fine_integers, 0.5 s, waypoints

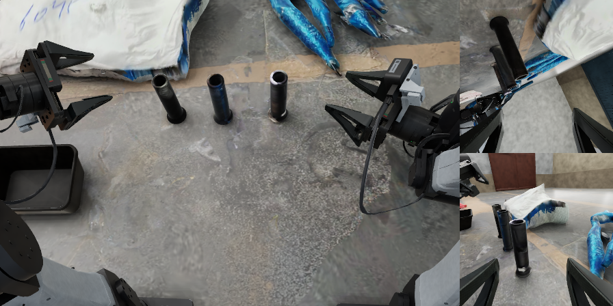R 351 -131 119, 51 86 -3, 86 -51 -2, 70. L 343 263 181, 55 -67 -50, 84 40 38, 70. Camera -1 -4 690, 39 9 -91, 4 -100 -8
35106,-13105,11868,-16245,-9029,-15604,6996,34344,26339,18132,13067,16555,-2618,6958

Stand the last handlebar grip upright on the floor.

34863,-13233,12216,-16114,-9217,-15568,7006,34323,26325,18118,13070,16552,-2618,6994
